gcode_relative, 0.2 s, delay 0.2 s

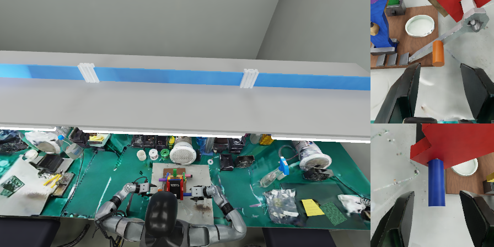R 217 -108 106, 3 73 -69, 98 10 15, 44. L 229 127 70, 13 -85 -51, -99 -8 -12, 41. Camera -48 -66 1090, 64 3 -76, 7 -100 2

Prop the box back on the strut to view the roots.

T1 G91 G1 X0.0 Y3.3 Z-2.9 A0.0 B0.0 C0.0 S43.2
T2 G91 G1 X0.5 Y-4.7 Z-1.7 A0.2 B0.0 C-0.1 S42.5
